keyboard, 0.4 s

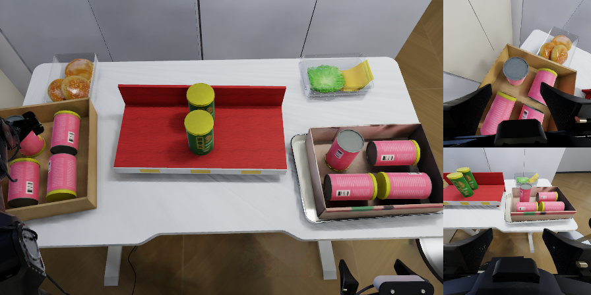R 280 664 108, -2 55 84, 100 2 1, 100. L -502 696 417, -37 78 50, 80 0 59, 95. Camera 846, 0 88 48, 100 0 0

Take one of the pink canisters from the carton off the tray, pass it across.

L> x1
